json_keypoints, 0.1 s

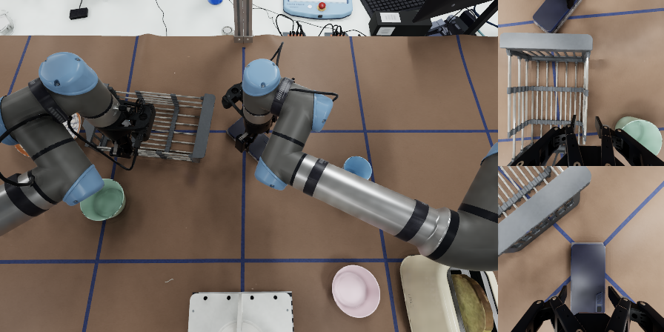R 551 -48 29, 0 0 -100, 70 -72 0, 87. L 509 290 95, 0 0 -100, -99 13 0, 46. Camera 188 -17 791, 35 -1 -94, -1 -100 1
{"right": {"points": [551.6, -48.6, 149.4, 513.9, -10.0, 29.6, 588.6, -86.8, 29.3]}, "left": {"points": [509.2, 289.9, 215.4, 476.7, 294.1, 95.4, 541.9, 285.5, 95.5]}}

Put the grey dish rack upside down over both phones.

{"right": {"points": [552.3, -50.8, 192.7, 514.5, -11.8, 72.9, 589.4, -89.1, 72.5]}, "left": {"points": [509.2, 289.7, 215.4, 477.1, 294.0, 95.4, 541.5, 285.6, 95.5]}}
